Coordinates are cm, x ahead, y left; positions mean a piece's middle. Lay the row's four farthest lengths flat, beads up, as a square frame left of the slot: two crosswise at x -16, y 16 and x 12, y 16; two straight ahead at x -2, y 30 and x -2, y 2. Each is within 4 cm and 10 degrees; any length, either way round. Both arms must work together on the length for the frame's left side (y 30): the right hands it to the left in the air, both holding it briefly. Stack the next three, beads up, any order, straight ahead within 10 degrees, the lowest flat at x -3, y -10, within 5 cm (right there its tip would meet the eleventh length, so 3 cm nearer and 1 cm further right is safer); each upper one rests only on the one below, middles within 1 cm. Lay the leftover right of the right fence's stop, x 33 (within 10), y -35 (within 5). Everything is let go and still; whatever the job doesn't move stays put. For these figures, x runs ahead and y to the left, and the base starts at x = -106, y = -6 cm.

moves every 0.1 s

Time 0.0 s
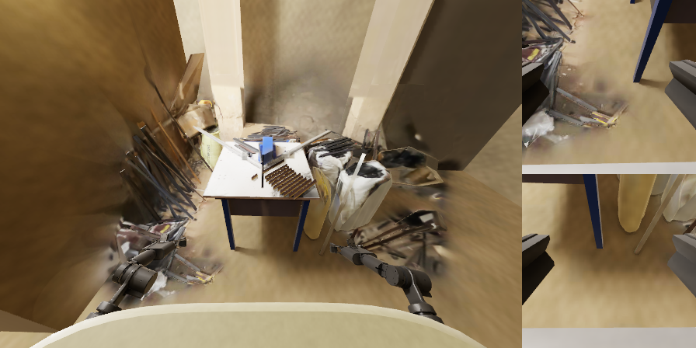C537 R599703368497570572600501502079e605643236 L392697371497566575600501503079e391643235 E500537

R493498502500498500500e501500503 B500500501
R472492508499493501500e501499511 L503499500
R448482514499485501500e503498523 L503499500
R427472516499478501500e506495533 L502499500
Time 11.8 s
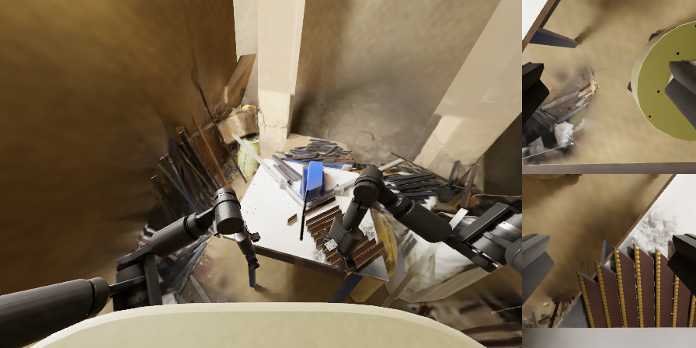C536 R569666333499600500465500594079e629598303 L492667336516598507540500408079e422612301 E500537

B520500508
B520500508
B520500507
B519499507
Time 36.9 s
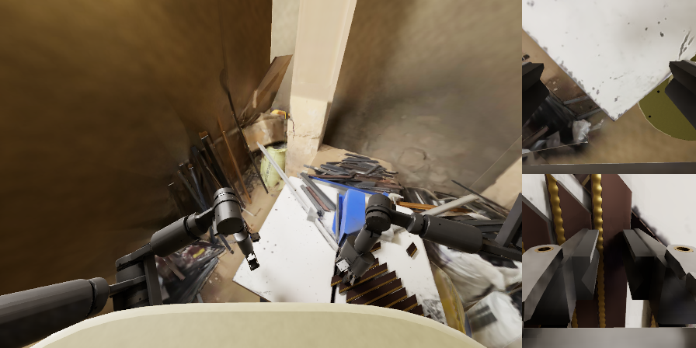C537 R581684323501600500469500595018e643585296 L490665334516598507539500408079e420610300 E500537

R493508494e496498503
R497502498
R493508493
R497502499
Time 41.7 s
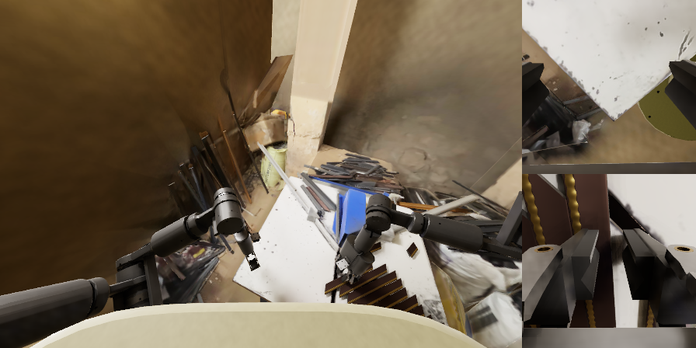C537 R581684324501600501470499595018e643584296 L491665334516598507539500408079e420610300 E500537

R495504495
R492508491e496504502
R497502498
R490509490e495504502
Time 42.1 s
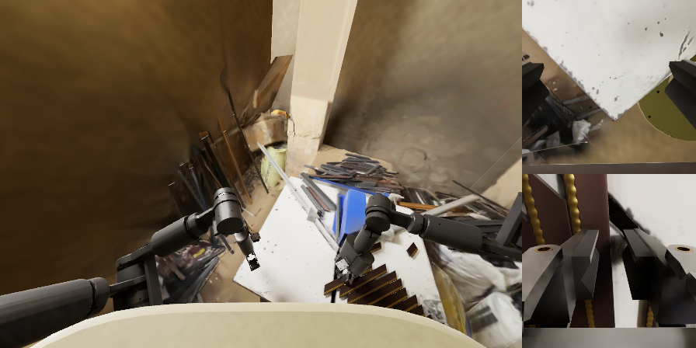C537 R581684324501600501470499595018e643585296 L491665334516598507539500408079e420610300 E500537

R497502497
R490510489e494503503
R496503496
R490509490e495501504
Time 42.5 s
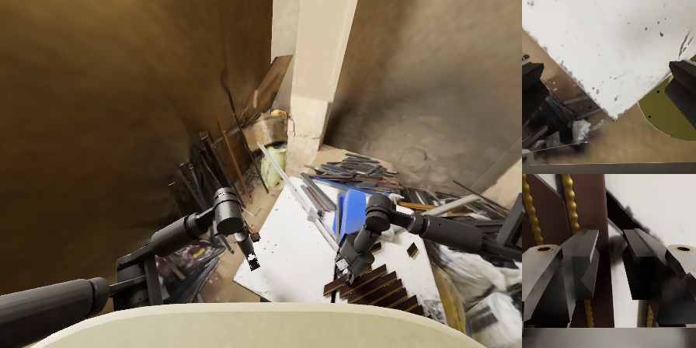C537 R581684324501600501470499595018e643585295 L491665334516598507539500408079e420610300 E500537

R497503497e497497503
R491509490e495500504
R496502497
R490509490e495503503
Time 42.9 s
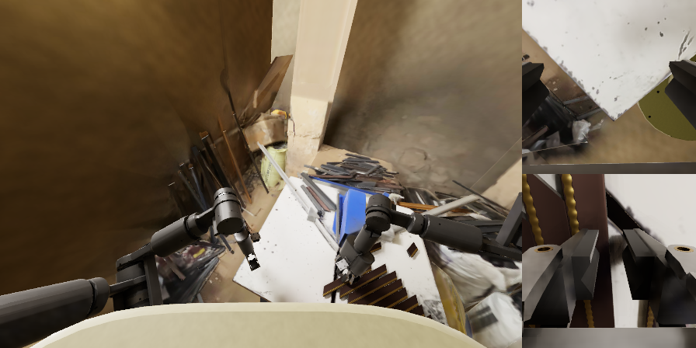C537 R581684324501600501470499595018e643585296 L491665334516598507539500408079e420610300 E500537

R497502498
R491509491e495501503
R496503496e497497503
R492508492e495499504
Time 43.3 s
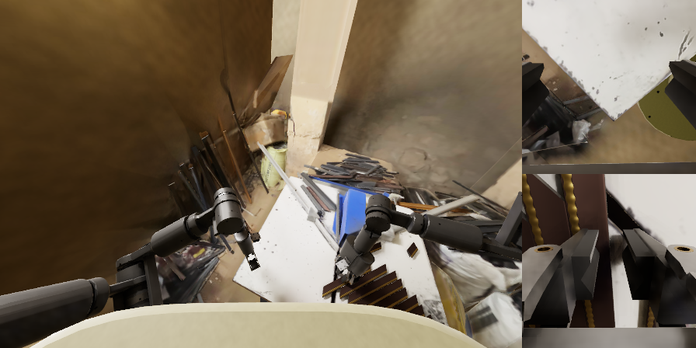C537 R581684324501600501469499595018e643584296 L491665334516598507539500408079e420610300 E500537

R497502498
R491509491e495503502
R497502498
R492508492e495502503
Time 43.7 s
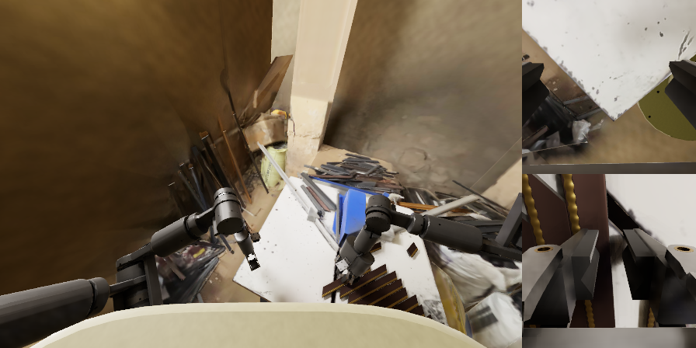C537 R581684324501600501469499595018e643585296 L491665334516598507539500408079e420610300 E500537

R497503498e497498503
R492508493e495500504
R495503496e497500502
R495504496
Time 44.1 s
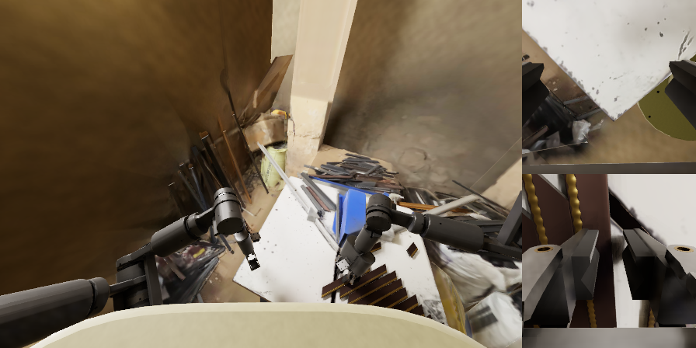C537 R581684324501600501469499595018e643584296 L491665334516598507539500408079e420610300 E500537

R493502492e497503501
R497491497
R491495491e497499503
R492494495499499500519
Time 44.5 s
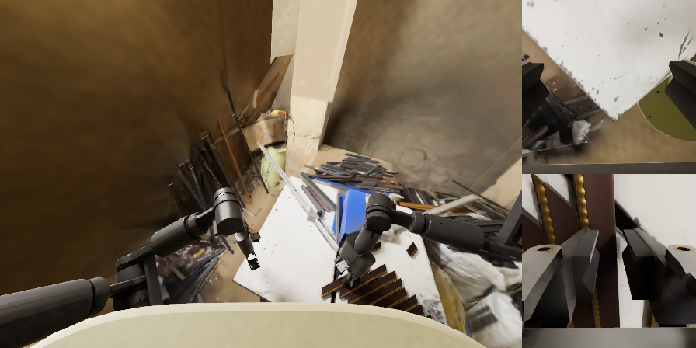C537 R579682322500600500469500595020e643584296 L491665334516598507539500408079e420610300 E500537

R490493498500499500519
R488492497500499500515
R490493497500499500505
R495496499
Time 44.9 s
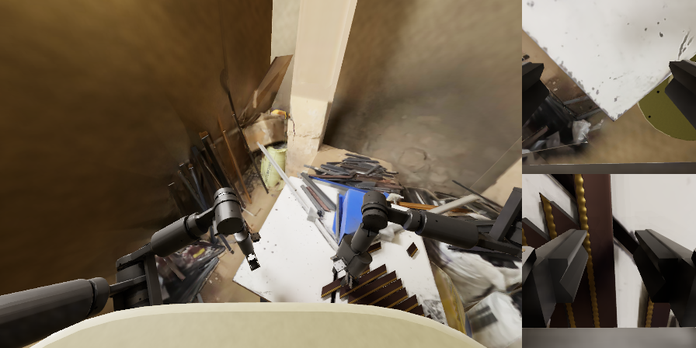C537 R576680321501600499468501595035e640583298 L491665334516598507539500408079e420610300 E500537

hold
hold
hold
R488500491500498500500e492508502
R466499476500495500500e477524505
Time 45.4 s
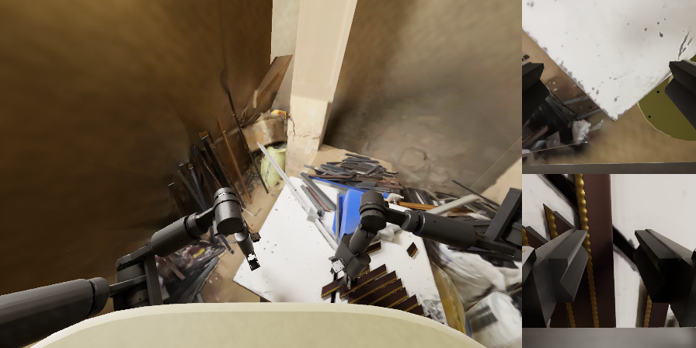C537 R571679319501600500466500594035e638585299 L491665334516598507539500408079e420610300 E500537

R461499474500494500500e473527505
R479499487500496501500e486514502
R496500497
hold
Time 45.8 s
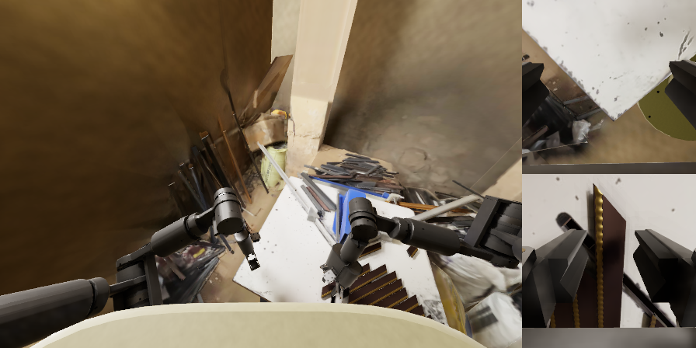C537 R563679313500600499462500592035e632591300 L491665334516598507539500408079e420610300 E500537

hold
hold
R501506500
R502512501500501500500
R502514501
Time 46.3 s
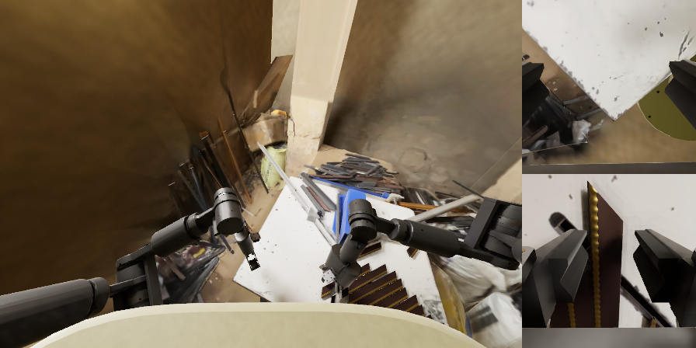C537 R563682314499600500462500593035e633592299 L491665334516598507539500408079e420610300 E500537

R502511500
R501509500
R500508500
R500507500
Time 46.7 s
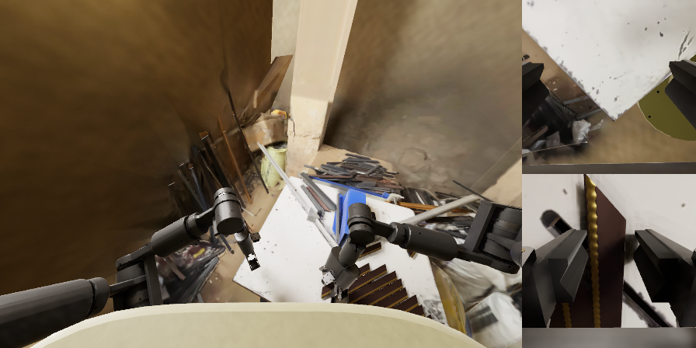C537 R564686314500600500463500593035e633594298 L491665334516598507539500408079e420610300 E500537

R500507500
R500504500500500500483
R500501500500500499483
R499500500500500500487
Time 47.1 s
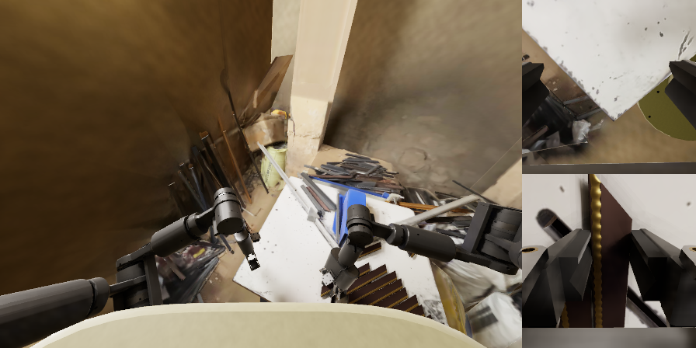C537 R564687314500600500463500593028e632594298 L491665334516598507539500408079e420610300 E500537

R500500500500500500492
R500500500500500500492
R499500500500500500492
R500494500
R500488500
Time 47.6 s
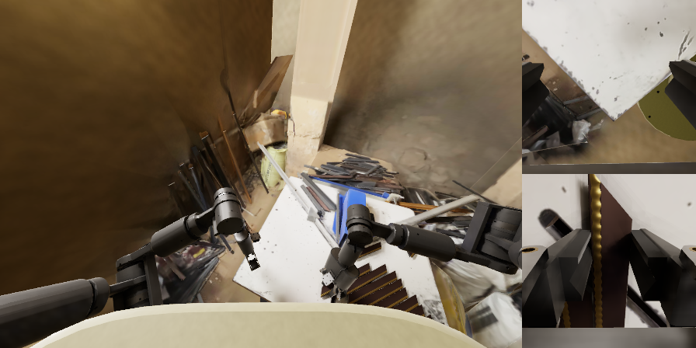C537 R564686314500600500463501593028e632594299 L491665334516598507539500408079e420610300 E500537

R500486500
R500486500
R501490500
R500489501e501489505
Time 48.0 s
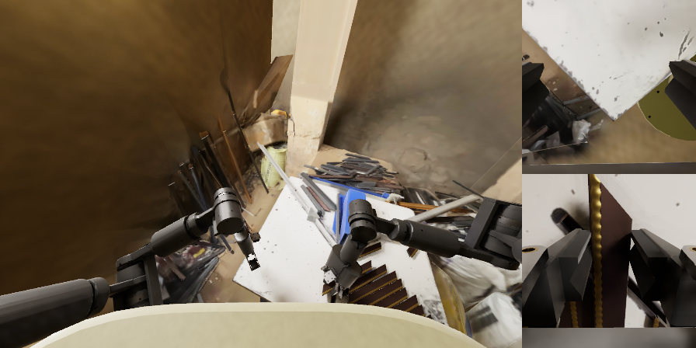C537 R564681314500600500463501593028e633591300 L491665334516598507539500408079e420610300 E500537

R500487501e501487506
R500485502
R500486500
R500489500
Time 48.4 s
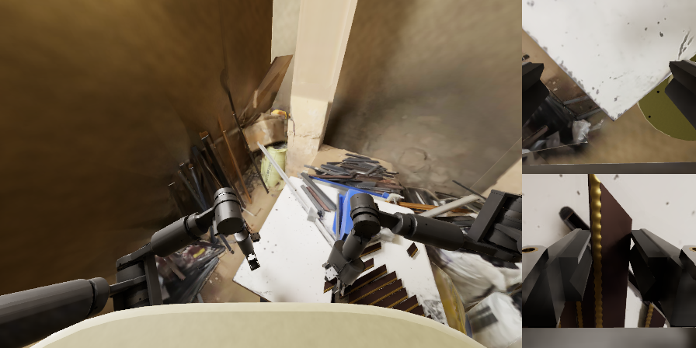C537 R564675313500600500463501593028e633587301 L491665334516598507539500408079e420610300 E500537

R500495501
hold
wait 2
R493500497500495501490e496498503
R476501488500483502490e485491511
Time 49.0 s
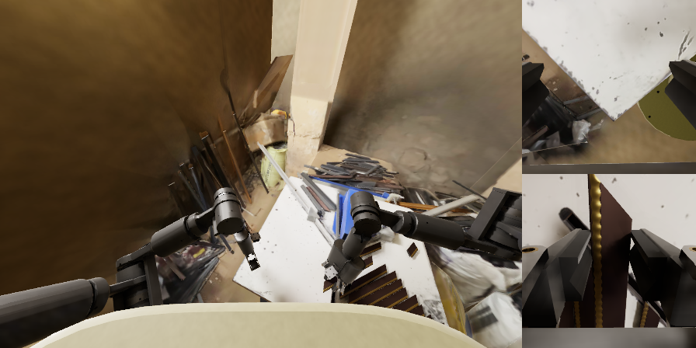C537 R562674313499600500457500590028e631585303 L491665334516598507539500408079e421610300 E500537

R462502477500470502490e471482520
R460503472500462501490e462474524
R469504471501461500490e460471522
R481505477501467498490e465473517
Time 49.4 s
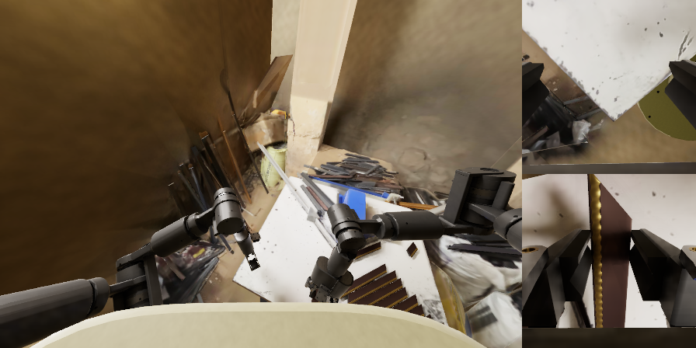C537 R548676301499600499417499555027e618576311 L491665334516598507539500408079e420610300 E500537

R492504486501479498490e476481510
R498501496501492499490e491492504
hold
hold
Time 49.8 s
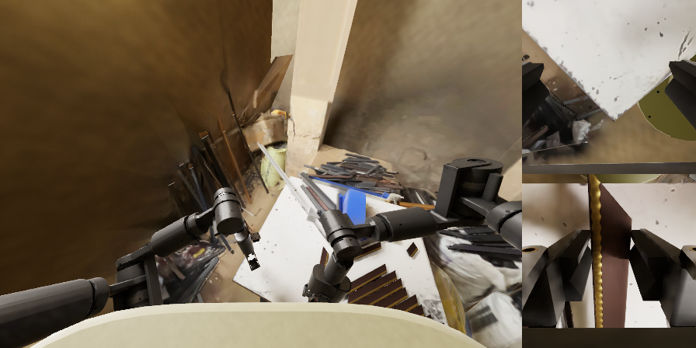C537 R546676298500600500410500544027e613572313 L491665334516598507539500408079e420610300 E500537

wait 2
R501506503
R502511505
R503513505
R503513505
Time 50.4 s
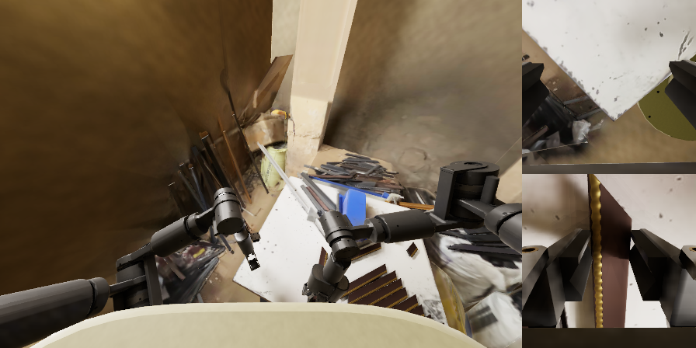C537 R547680301500600500410500544027e613574313 L491665334516598507539500408079e420610300 E500537

R503513505
R503512505
R503511505499501500490
R501506503
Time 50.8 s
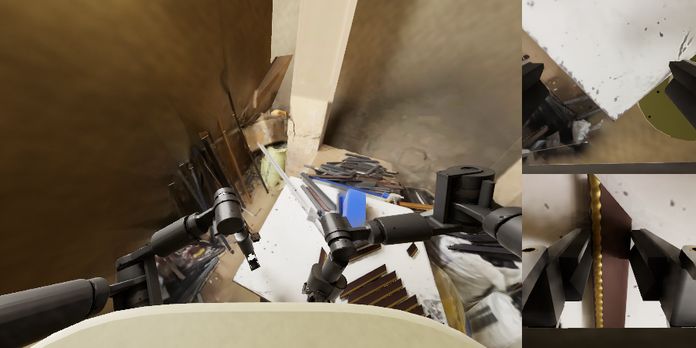C537 R548685303500600500410500545027e614577312 L491665334516598507539500408079e420610300 E500537

R500504500
R499505499
R499503499500500500514
R500501500500500500511
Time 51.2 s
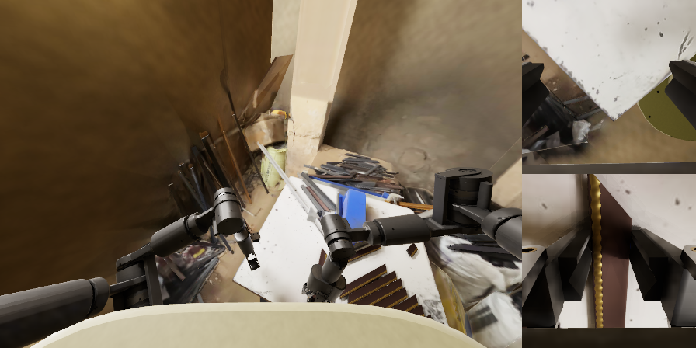C537 R548686303500600499411500545032e614577312 L491665334516598507539500408079e420610300 E500537

R500500500500500501509
hold
R500493500
R500487500
